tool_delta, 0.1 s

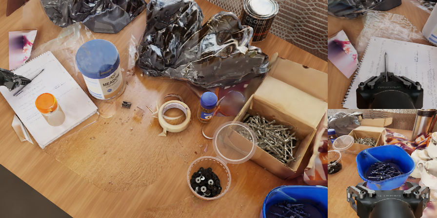R 323 815 -8, 27 60 75, 94 0 -34, 102. L -462 929 605, 35 81 46, 80 0 -61, 6. Camera 953, 0 88 47, 100 0 0

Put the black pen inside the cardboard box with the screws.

L502502493500499500494
